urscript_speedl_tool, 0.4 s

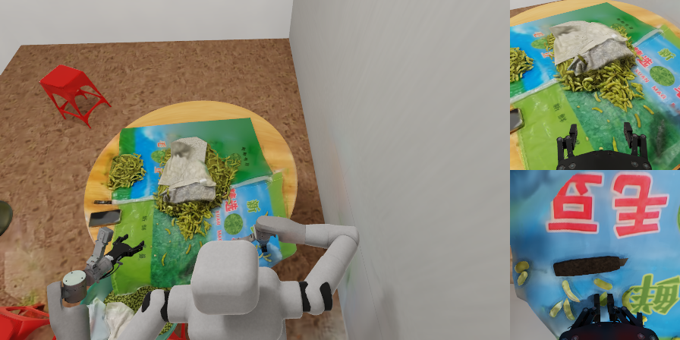R 39 1285 359, -2 100 3, -22 -3 97, 11. L -483 1059 314, 31 59 75, 93 -2 -36, 70. Camera 1302, 0 85 52, 100 0 0

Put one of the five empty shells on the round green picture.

speedl(in_tool([0.000, -0.001, -0.050, 0.00, 0.00, 0.00]), a=5) # right
rq_move(233) # right
speedl(in_tool([0.000, 0.000, 0.000, 0.00, 0.00, 0.00]), a=5) # left
rq_move(0) # left
